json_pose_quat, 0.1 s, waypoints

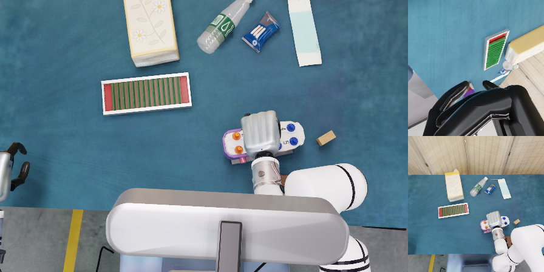R 394 -123 138, -3 17 -99, 98 21 1, 74, tips -29 88 129, -40 147 140, -43 79 92, -54 79 74, -68 84 61. L 320 420 187, 42 -61 -67, 88 9 47, 18, tips 29 97 114, 53 115 133, 49 78 87, 63 78 74, 72 83 55. Camera 209 1 1117, 19 1 -98, 3 -100 0
{"right": {"position": [0.394, -0.123, 0.138], "rotation": [0.063, -0.626, -0.775, -0.057], "gripper": 0.074, "thumb": [-0.029, 0.088, 0.129], "index": [-0.040, 0.147, 0.140], "middle": [-0.043, 0.079, 0.092], "ring": [-0.054, 0.079, 0.074], "little": [-0.068, 0.084, 0.061]}, "left": {"position": [0.320, 0.420, 0.187], "rotation": [0.401, 0.671, 0.621, -0.056], "gripper": 0.018, "thumb": [0.029, 0.097, 0.114], "index": [0.053, 0.115, 0.133], "middle": [0.049, 0.078, 0.087], "ring": [0.063, 0.078, 0.074], "little": [0.072, 0.083, 0.055]}}

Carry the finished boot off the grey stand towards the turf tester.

{"right": {"position": [0.392, -0.121, 0.134], "rotation": [0.061, -0.626, -0.775, -0.056], "gripper": 0.072}, "left": {"position": [0.320, 0.419, 0.187], "rotation": [0.397, 0.676, 0.618, -0.058], "thumb": [0.028, 0.098, 0.114], "index": [0.053, 0.114, 0.133]}}
